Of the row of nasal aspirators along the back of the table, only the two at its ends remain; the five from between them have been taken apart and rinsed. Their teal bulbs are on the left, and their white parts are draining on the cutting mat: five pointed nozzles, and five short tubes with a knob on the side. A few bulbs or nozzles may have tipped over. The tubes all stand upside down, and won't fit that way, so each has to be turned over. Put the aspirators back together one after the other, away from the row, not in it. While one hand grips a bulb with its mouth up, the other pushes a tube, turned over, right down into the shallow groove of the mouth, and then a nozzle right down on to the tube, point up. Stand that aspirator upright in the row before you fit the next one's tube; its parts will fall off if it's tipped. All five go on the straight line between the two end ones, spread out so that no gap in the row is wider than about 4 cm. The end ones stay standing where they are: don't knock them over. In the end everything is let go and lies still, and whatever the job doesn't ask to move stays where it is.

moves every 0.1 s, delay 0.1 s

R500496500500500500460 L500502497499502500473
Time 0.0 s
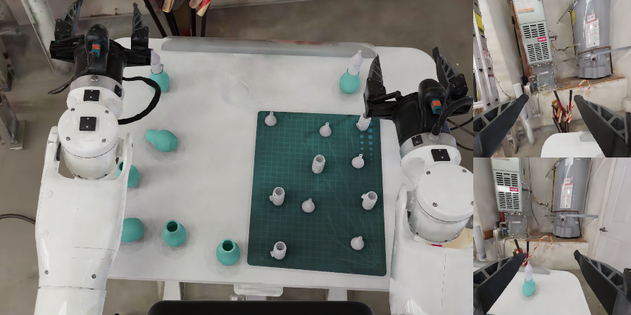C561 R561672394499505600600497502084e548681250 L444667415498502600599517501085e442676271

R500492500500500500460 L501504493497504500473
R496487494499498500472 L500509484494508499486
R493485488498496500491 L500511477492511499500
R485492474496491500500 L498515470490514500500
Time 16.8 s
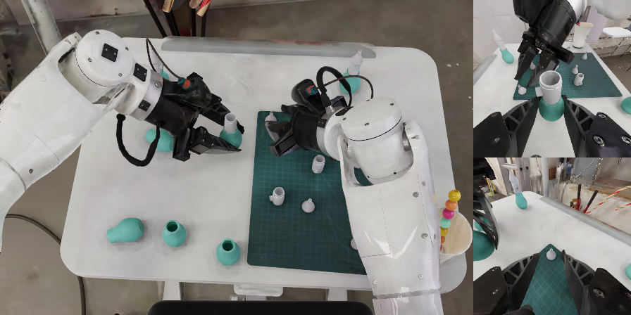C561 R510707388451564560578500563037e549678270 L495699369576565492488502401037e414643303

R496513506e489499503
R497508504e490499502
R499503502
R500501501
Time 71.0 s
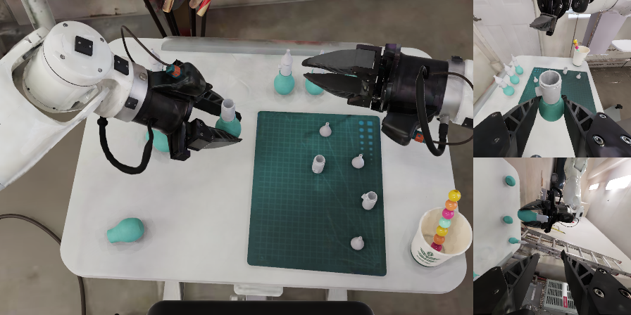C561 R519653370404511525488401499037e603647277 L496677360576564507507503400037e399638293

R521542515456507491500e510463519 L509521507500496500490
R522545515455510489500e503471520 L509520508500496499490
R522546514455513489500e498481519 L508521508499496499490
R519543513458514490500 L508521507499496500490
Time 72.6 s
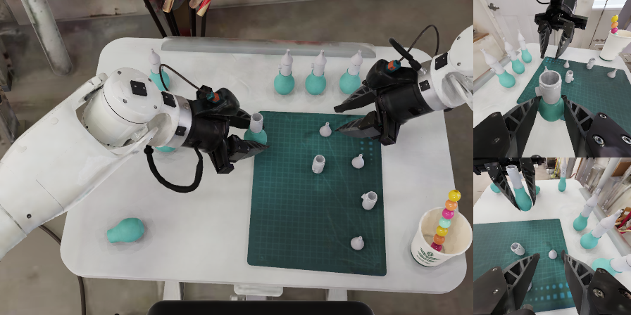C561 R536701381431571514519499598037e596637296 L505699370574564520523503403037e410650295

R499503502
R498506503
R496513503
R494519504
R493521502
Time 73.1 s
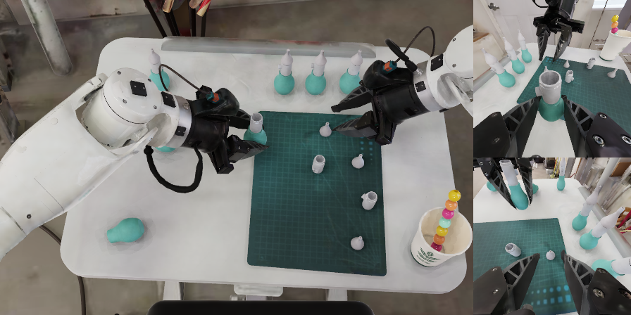C561 R534705383431571514519499598037e593638297 L505699370574564520523503403037e410650294

R494520502
R496516501
R497512500
R498506500
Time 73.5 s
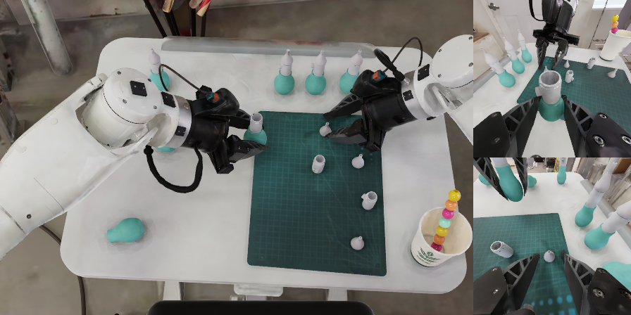C561 R532711383431571514519499598037e590640299 L505699370574564520523503403037e410650294

R499503499
R500502500
R501502499
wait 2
R500501499500500500463
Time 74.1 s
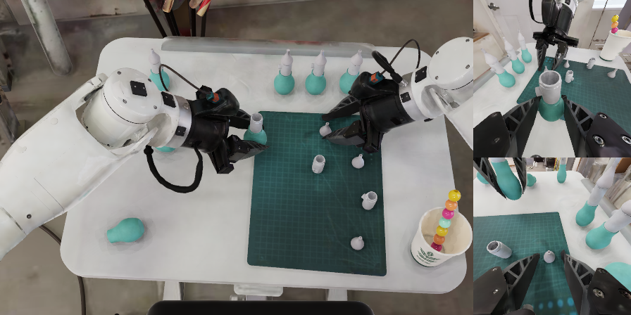C561 R532711383431571514519499598037e589641299 L505699370574564520523503403037e410650294

R500501499500500500463
R501501500500500500477
R501501500500500500481
R501501500500500500481
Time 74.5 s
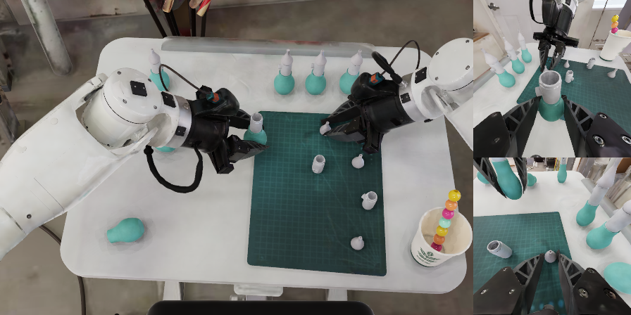C561 R532712383431571514519499598020e590640299 L505699370574564520523503403037e410650294

R500500500500500500481
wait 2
R500498500
R500496500
R497486498500500501490
R493476496500501502490
R483463491501502506490
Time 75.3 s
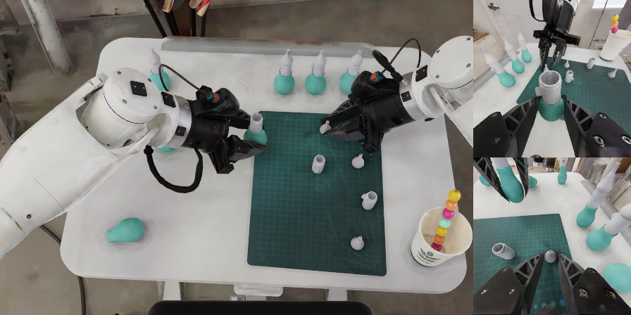C561 R531707382431571514520500598020e592640297 L505699370574564520523503403037e410650294

R475456486502502510490
R469454480502502512490
R466454477502503512490
R465455476502502512490
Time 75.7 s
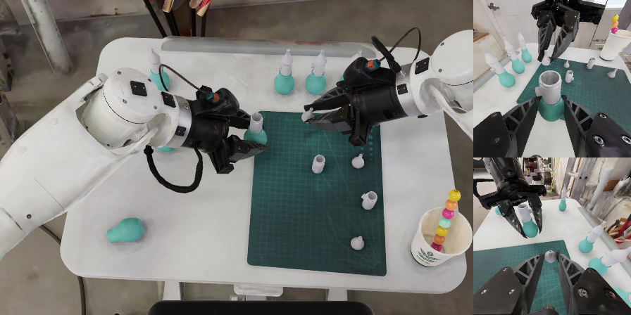C561 R519688376421558520525501597020e599639290 L505699370574564520523503403037e410650294

R466456477502502512490
R472469483501502510490e504510487
R477480487501501507490e500511492
R485494493500500504490
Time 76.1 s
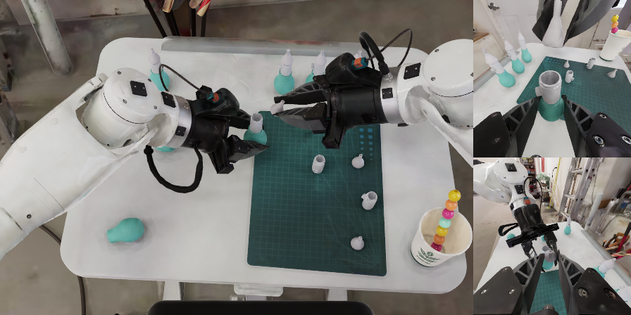C561 R507675370415547524528502596020e602641285 L505699370574564520523503403037e410650294

R490500496
R494503500
R497504501
R499503501
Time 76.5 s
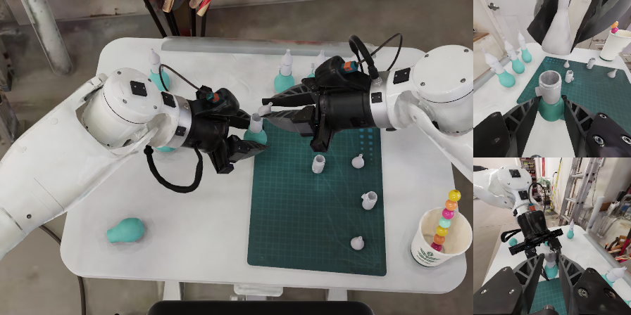C561 R504675369414545523527502596020e601642285 L505699370574564520523503403037e410650294

R499502500
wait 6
R498504501
R495508501
R496508501
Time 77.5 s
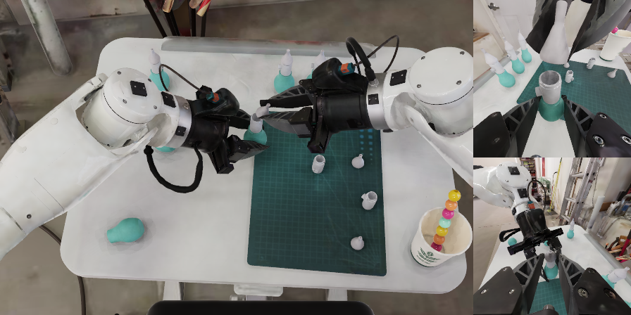C561 R503677369414545523527502596020e601643286 L505699370574564520523503403037e410650294

R498504501
R499502502
R498501502
R497501501
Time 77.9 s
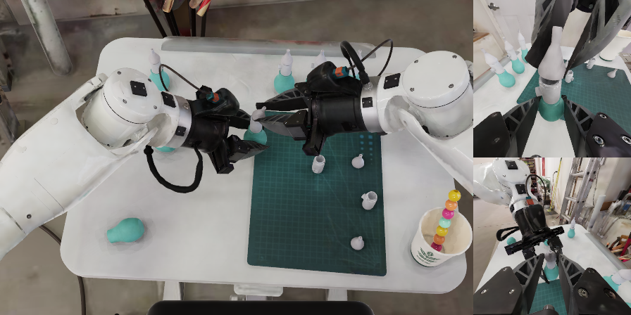C561 R501678369414545523527503596020e600644286 L505699370574564520523503403037e410650294

R497501501500501498490
R499501501498501492490
R499501500497500488490
R498500500497499487490
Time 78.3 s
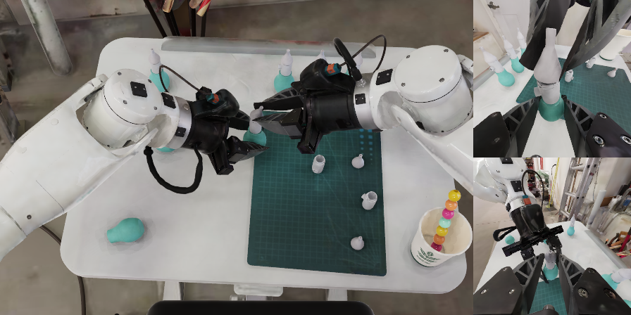C561 R501679370419554523529503596020e599642289 L505699370574564520523503403037e410650294

R498501500497499487490
R499501500498500488490
R500502499498500490490
R501503499498499494490
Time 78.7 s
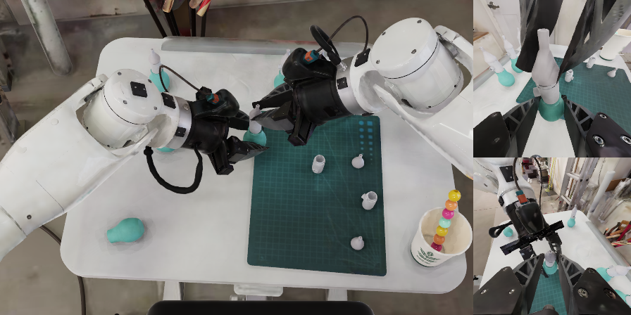C561 R501679370429567520529501596020e597639294 L505699370574564520523503403037e410650294

R501504499499499496490
R502505500
R502505499
R502505498
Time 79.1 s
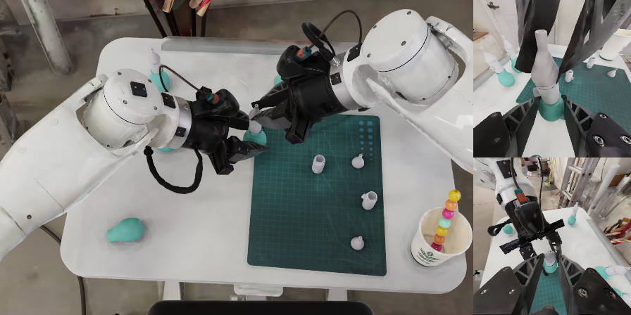C561 R501679370431569520528501596020e596638295 L505699370574564520523503403037e410650294

R502505498
R502503499
R502503499
R502503499
R502503499
R502503499
R501503500
R501502500
R501502500
R501502500499501500523
R501502500499501500523
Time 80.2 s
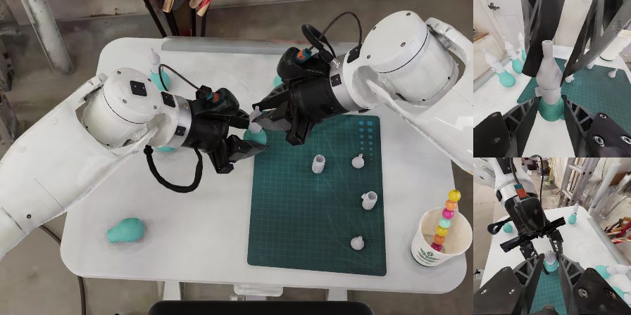C561 R501680370431570519528502596031e596638295 L505699370574564520523503403037e410650295

R500501500500500500518
L499502500
R500498501 L499502500
R500498501 L499502500
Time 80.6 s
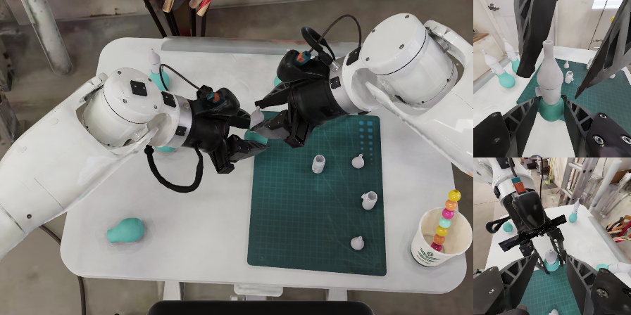C561 R501681369431570519528502596041e596638295 L505698370574564520523503403037e410650295

R500498502
R502497501
R504497500
R511496498500501501500
R517495497500503501500 L500501500
R521498496501509502500 L499502509500493500490
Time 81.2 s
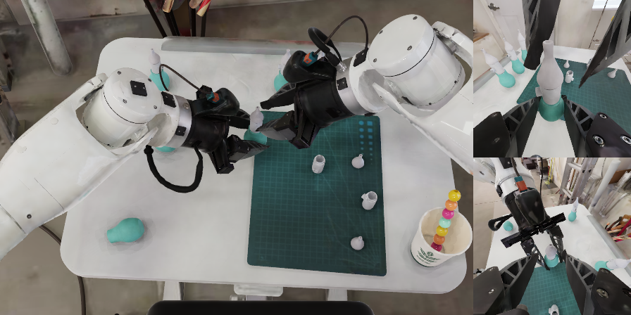C561 R505680369432570520530502595041e599638291 L505699370574564520523503403037e410651294

R522502495502515503500 L499503517500486499490
R519510492501520504500 L500503529500476498490
R515514491501524505500 L499505540500468499490
R513517489501525505500 L500505545501464498490
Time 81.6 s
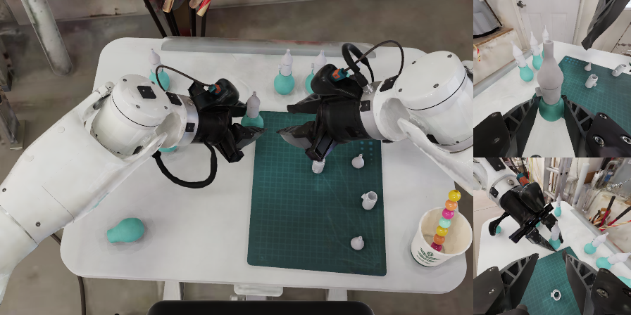C561 R514683368438566543557501582041e605643279 L504701383562564545555504417037e417656292

R512518489501526504500 L500506548501461498490
R512518489502527504500 L500509544500463498490
R510518489503526505500e496520472 L502508540500466497490
R511520488502528504500e489524475 L501510529499476497490
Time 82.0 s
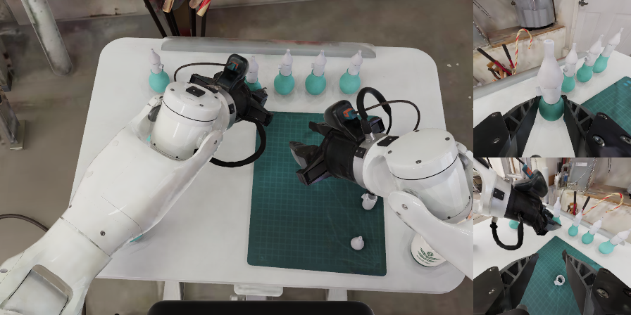C561 R520690366458560568585501553041e604652265 L502704403530561573591505459037e436666291

R512520488503529503500 L502511519499484498490
R509519488503528504500 L497510511500491500490
R510520489503528503500 L501509503
R506516492502521502500 L498508501
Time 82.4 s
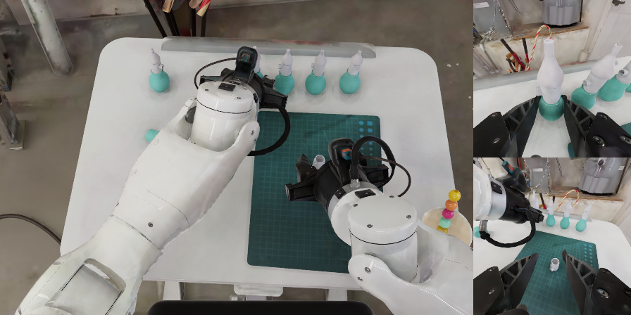C561 R528696363491554584599500511041e596663258 L503708408520561576596503472037e448667292

R502514493500514502500 L500506500
R503506498501508501500 L501503500
R500503499e493506495
hold
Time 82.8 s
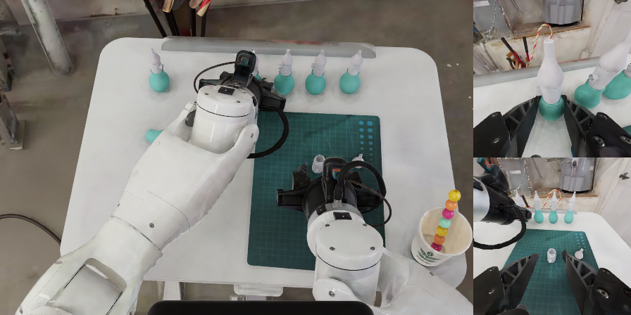C561 R528700361500553585600502499041e589669255 L503710408520562576596504472037e448667292

hold
hold
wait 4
L500500500500500500514
L500500500500500500510
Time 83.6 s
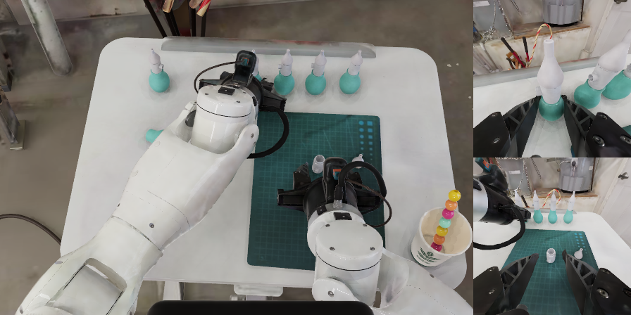C561 R528700361500553585600502498041e589670254 L503710408520562576596503472038e448667292

L500499499500500500508
L499498497
L496495489
L493493482
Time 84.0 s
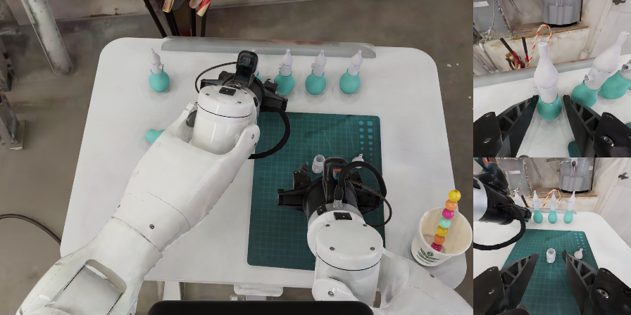C561 R528700361500553585600502498041e589670254 L503708405520562576596504472047e447669289

L489490476497498497500
L485488472495496493500
L477488474490491487500
L472491475484486482500
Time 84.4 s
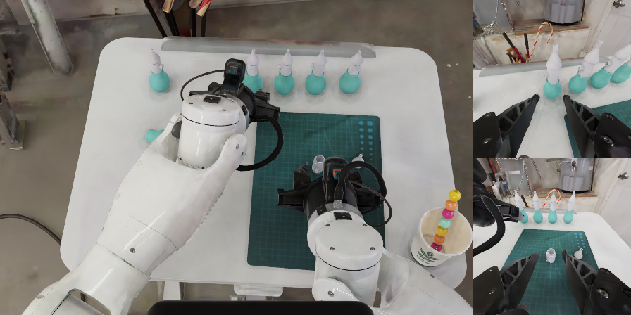C561 R528700361500553585600502498041e589670254 L496704394523568569597488480047e447672282

L468489480480482478500
L467490481477479476500e512501499
L465490484477477478500e502496508
L463489482475476479500
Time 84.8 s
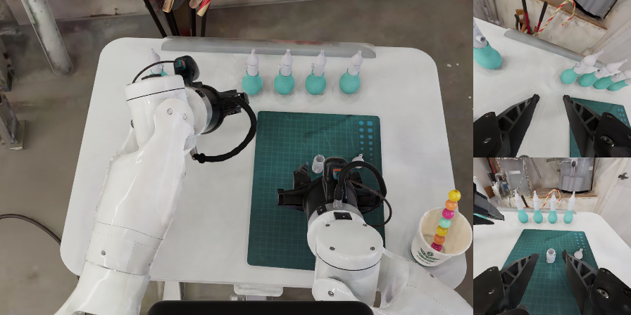C561 R528700361500553585600502498041e589670254 L486702387527580554592461510047e451674280

L463487483474475480500
L468487483475476482500
L470489484476475485500e380471525
L454497478472476492500e377457523
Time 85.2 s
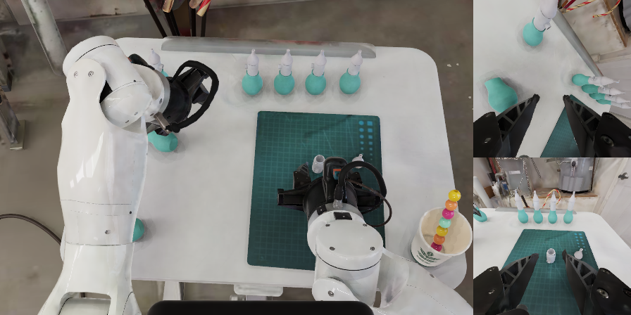C561 R528700361500553585600502498041e589670254 L477696381537586536569449552047e442667287

L453499478472476495500e409452518
L457497485477479498500e441456513
L475496492487488499500
L485497497493494500500
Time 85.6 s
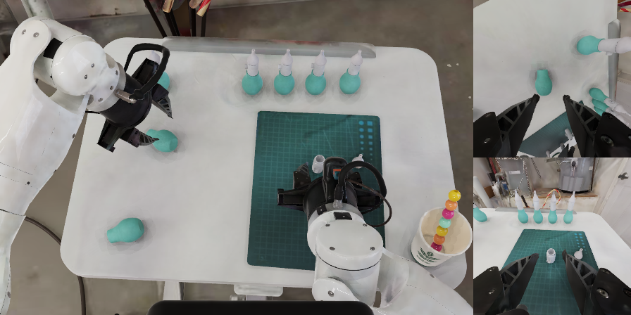C561 R528700361500553585600502498041e589670254 L463695375535592517546467582047e414655293

L495499497496497499500
L496499500
hold
hold
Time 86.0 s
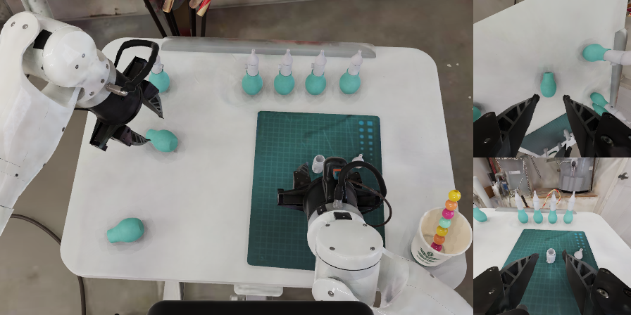C561 R528700361500553585600502498041e589670254 L462695374536592515544470585047e412653294

L500504500
L501507500
L503515501e494495500
L504522501500499501500e493494500
L501525501
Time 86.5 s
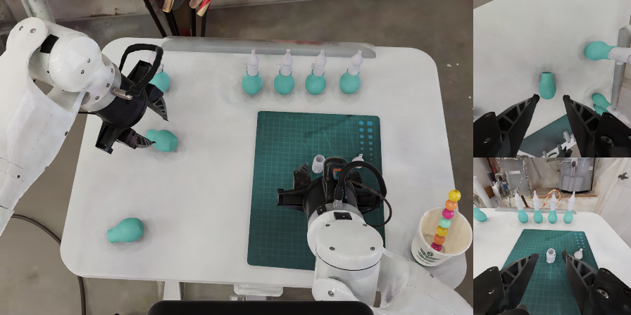C561 R528700361500553585600502498041e589670254 L464701375536592515543470585047e412652294

L503523502
L504519500
L503514499e495495501
L501508500e492491502
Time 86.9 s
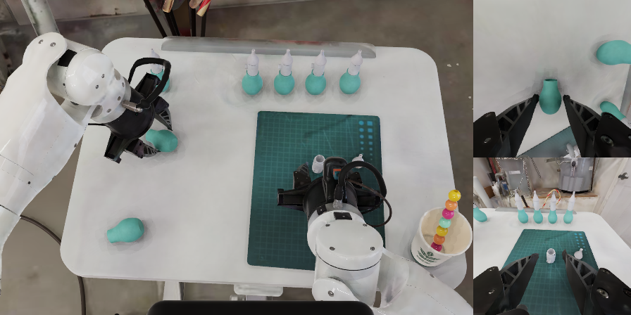C561 R528700361500553585600502498041e589670254 L466709375536592515543470585047e411652294

L496504501
L498501501
hold
hold
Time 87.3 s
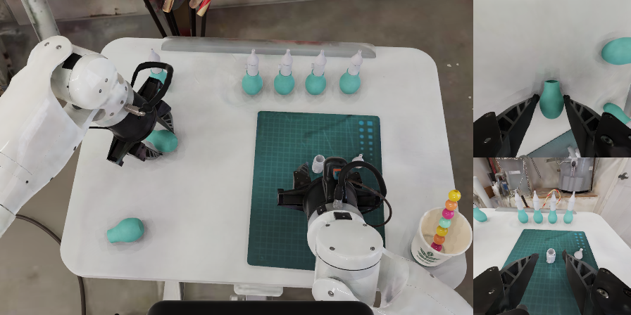C561 R528700361500553585600502498041e589670254 L465709375535593515543470585047e410650295

hold
L499500500500499500460
L500500500500499500460
L500500500500500500463
L500500500500500500463
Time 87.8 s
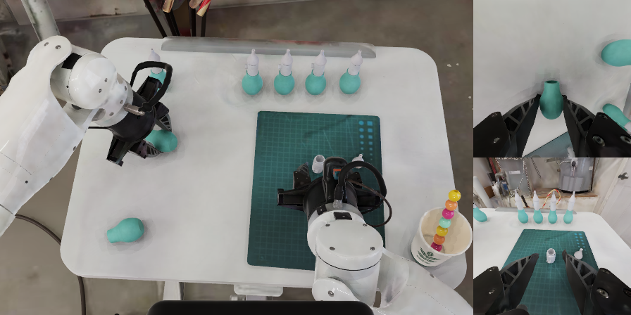C561 R528700361500553585600502498041e589670254 L465709375535593515542470585037e410650294

L500500500500500500463
L500500500
hold
L501499500
L501499500
L500496500500497500490
L500493500500493500490e493494499
L500492499500483501490e491495496
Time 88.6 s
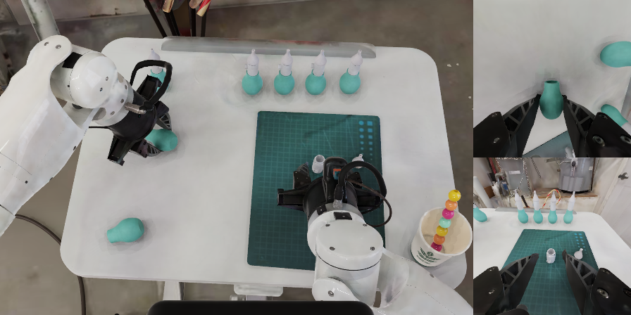C561 R528700361500553585600502498041e589670254 L465708376534592517537470588037e410650294

L499493500499475503490
L502497499500468501490
L503500499501462500490
L504502497502464499490
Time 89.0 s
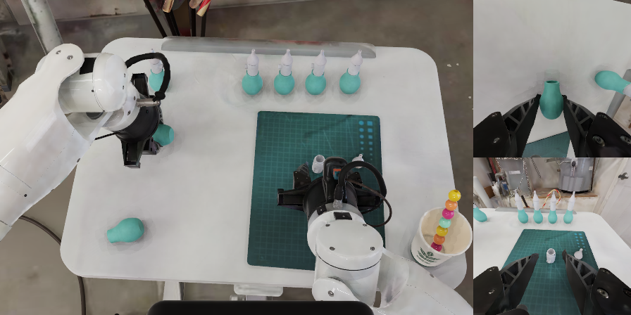C561 R528700361500553585600502498041e589670254 L463706377519593530491471595037e409652292

L505501498503467498490
L504504498502476498490
L505506498502485498490
L503507498501493498490
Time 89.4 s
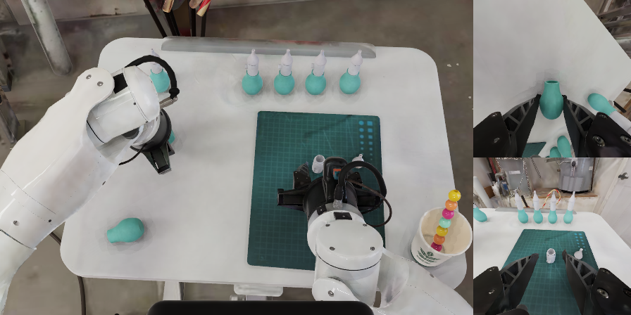C561 R528700361500553585600502498041e589670254 L463707378506591540457466583037e414658288

L506509495499498496490
L500504499
L501502499
hold
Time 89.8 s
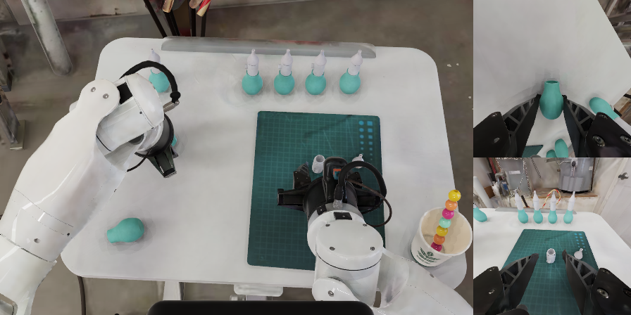C561 R528700361500553585600502498041e589670254 L464709376508591540454468583037e418663285

Le505504499
Le505504499
L501501499
hold
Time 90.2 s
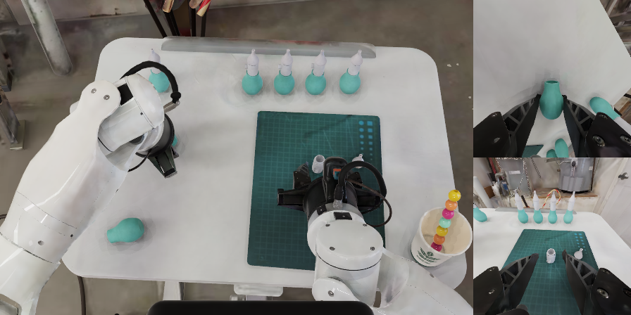C561 R528700361500553585600502498041e589670254 L464709377508591540454468583037e419664284

hold
R500503502 L500500499500500500521
R500506504 L500500499500500500521
R501512507 L501500499500500500517
R501517509 L501499500500500499500
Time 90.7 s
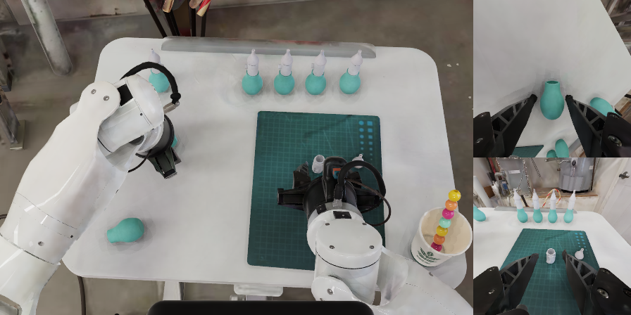C561 R528703363500553585600502498041e588670255 L464709376508591540454468583057e420665284

R501519509 L502500500500502492500
R500519509 L502500500500504486500e507512484
R500514506 L499502500500505478500e508514480
R500509504 L502503499500506472500
